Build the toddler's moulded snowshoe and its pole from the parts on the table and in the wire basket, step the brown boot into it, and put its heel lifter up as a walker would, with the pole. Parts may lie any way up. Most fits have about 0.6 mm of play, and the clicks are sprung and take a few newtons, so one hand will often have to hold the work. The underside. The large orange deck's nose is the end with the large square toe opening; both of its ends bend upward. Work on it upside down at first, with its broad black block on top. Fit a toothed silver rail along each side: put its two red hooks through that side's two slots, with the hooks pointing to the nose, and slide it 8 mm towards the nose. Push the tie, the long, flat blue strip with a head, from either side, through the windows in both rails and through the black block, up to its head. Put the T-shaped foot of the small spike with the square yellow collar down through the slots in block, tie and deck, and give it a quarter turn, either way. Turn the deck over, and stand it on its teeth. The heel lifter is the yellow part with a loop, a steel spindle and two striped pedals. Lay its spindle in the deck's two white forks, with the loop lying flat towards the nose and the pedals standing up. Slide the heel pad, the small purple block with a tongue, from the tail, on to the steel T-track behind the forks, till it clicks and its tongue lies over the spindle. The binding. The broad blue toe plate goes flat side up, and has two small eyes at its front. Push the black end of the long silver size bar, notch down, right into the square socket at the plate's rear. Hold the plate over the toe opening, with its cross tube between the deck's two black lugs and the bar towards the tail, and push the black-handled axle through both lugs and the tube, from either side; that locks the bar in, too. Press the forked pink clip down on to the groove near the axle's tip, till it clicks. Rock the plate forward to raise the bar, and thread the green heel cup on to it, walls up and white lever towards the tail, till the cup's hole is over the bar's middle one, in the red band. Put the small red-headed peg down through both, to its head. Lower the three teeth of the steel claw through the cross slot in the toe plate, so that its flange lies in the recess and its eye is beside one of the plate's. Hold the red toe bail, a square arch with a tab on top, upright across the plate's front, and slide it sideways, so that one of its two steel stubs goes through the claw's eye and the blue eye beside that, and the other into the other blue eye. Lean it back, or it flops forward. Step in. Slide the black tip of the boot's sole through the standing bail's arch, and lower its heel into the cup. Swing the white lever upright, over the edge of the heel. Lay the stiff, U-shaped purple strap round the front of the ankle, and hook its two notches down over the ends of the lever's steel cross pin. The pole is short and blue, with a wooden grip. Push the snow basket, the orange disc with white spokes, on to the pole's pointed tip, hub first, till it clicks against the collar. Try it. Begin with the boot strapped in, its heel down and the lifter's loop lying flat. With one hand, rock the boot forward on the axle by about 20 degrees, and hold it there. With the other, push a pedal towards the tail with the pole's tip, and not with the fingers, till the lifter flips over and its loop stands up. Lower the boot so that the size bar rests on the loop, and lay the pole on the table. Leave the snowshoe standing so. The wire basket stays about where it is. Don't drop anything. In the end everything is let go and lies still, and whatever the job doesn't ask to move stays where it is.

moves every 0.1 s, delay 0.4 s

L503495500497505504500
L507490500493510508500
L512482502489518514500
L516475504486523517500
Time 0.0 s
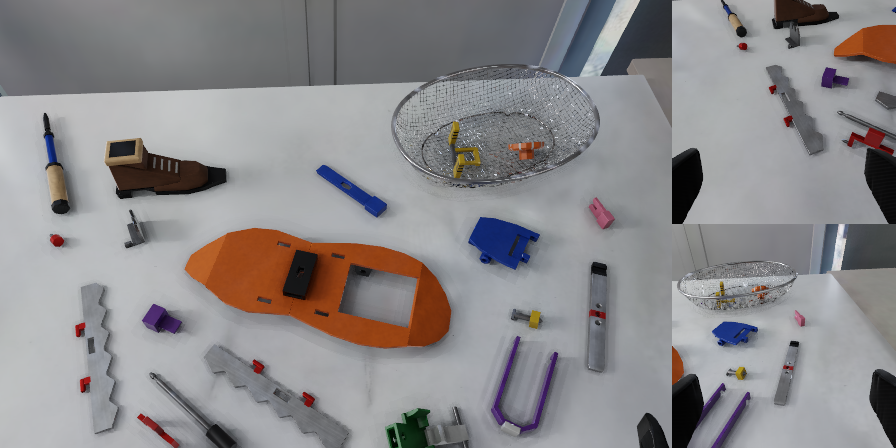C557 R576613277507527596600497493100 L426627266498549587600507498100

L521473510484530521485
L524473515483534524485
L529477521483539524478
L533481525483541523485
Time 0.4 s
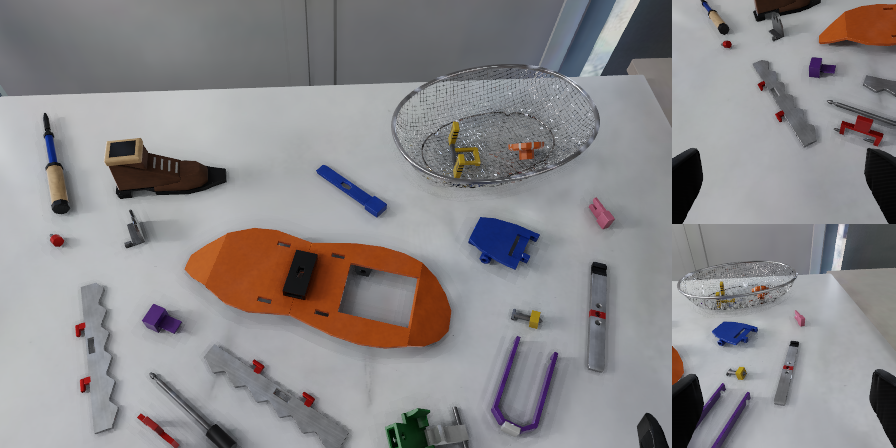C557 R576613277507527596600497493100 L429624266504557582598515484100

L538489528484541522477
L539495530485541522484
L543504531485542522483
L545510531485543522490
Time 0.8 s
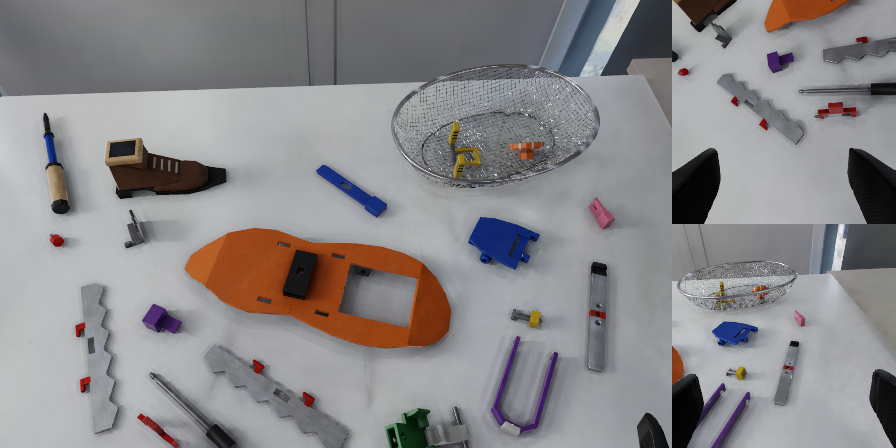C557 R576613277507527596600497493100 L436615271515575564577532445075

L550520529486544521495
L552528526485545521500
L555536521486545519500
L556544517485545519500
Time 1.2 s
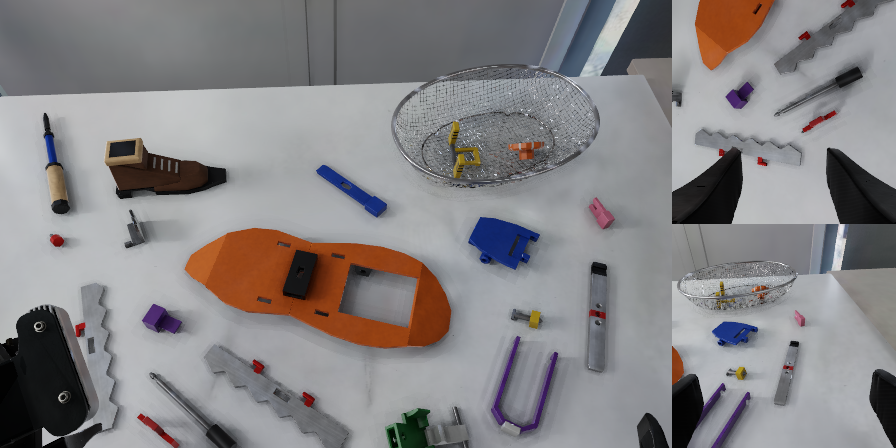C557 R576613277507527596600497493100 L448614282519590540535532412049

L551552510487541516500
L544556504488536514500
L527551500493523508500
L514545499496511504500
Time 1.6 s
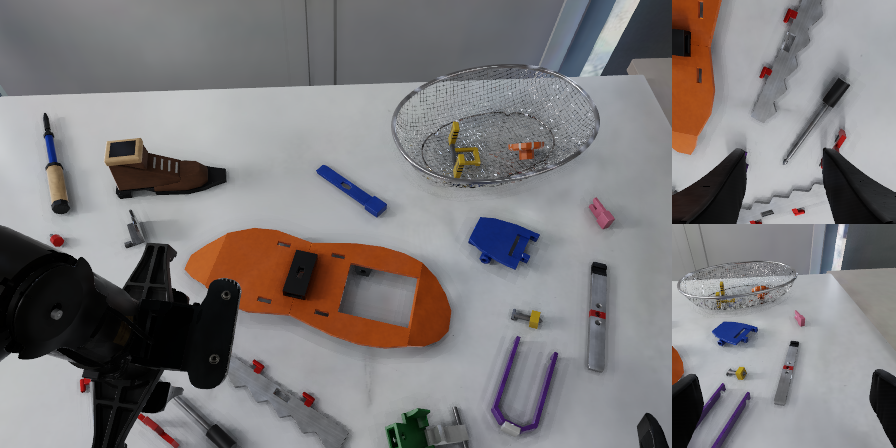C557 R576613277507527596600497493100 L465624292513598515481517403047

L506527500499504500500
L504514501
L502505500
L502503500
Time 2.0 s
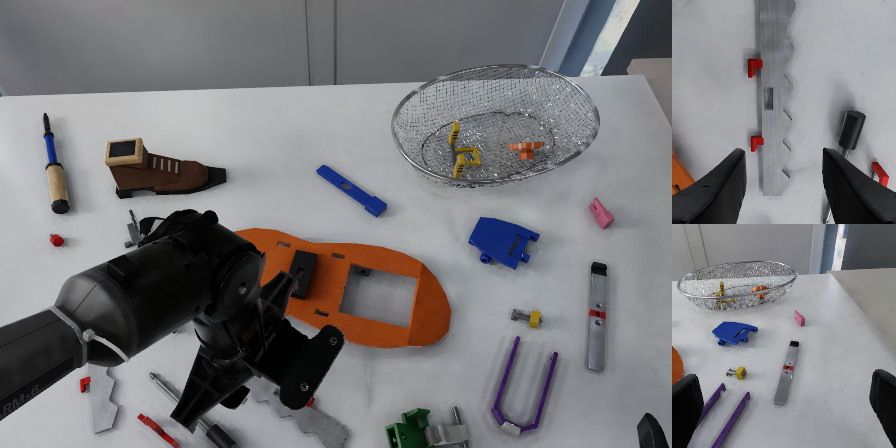C557 R576613277507527596600497493100 L478641294502600498447499415047

L501503499
L501503498
L501502498
L501502499
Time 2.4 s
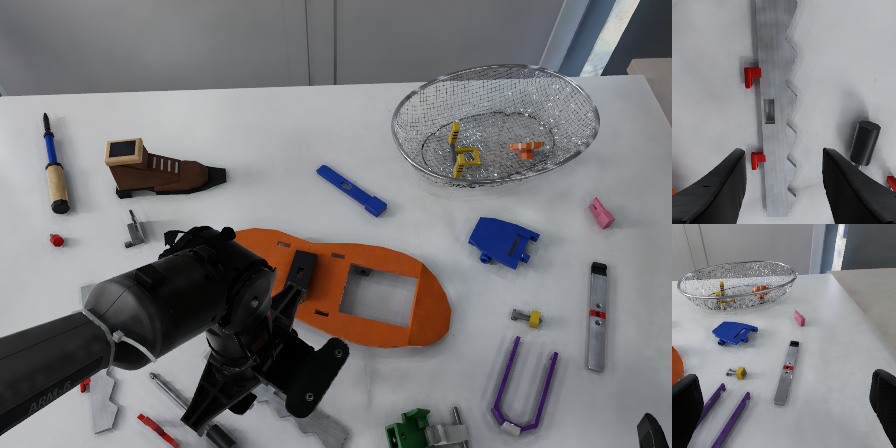C557 R576613277507527596600497493100 L479646294502600499445500417047

hold
hold
hold
hold
L500502501
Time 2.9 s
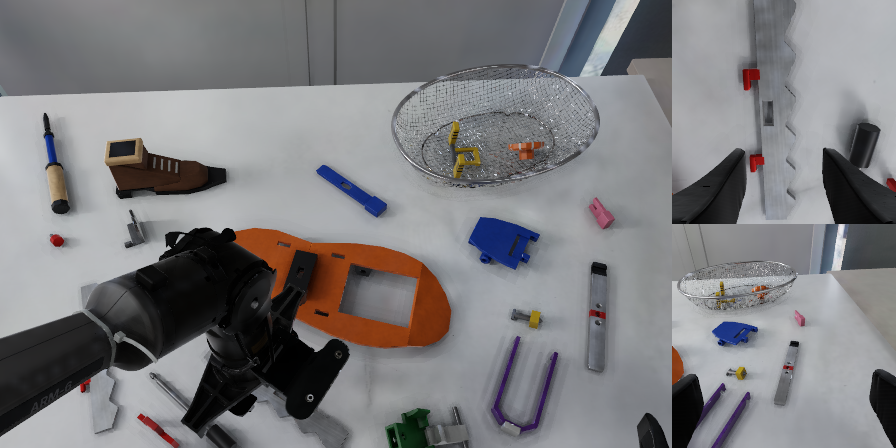C557 R576613277507527596600497493100 L479646294502600498445500417047

L500505501501499501500
L500508502
L500509502
L499509503
L499509503
L498509504502499501500
